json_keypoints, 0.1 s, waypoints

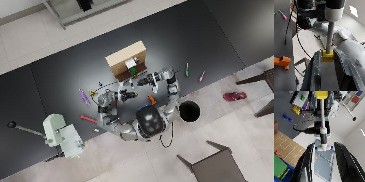R 249 -38 250, 15 95 -26, -48 30 82, 28. L 197 2 200, -40 -91 11, -53 32 79, 17. Camera 17 69 1189, 20 -8 -98, -41 -91 -1
{"right": {"points": [231.0, -152.9, 281.0, 260.9, -45.5, 230.5, 237.6, -31.1, 270.2]}, "left": {"points": [245.3, 111.5, 187.4, 187.8, 8.1, 214.4, 207.1, -3.7, 185.6]}}

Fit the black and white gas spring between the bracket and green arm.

{"right": {"points": [228.5, -153.7, 283.7, 264.7, -48.1, 233.2, 238.4, -32.2, 271.3]}, "left": {"points": [245.5, 112.9, 187.6, 192.7, 6.7, 208.7, 203.9, -0.1, 192.1]}}
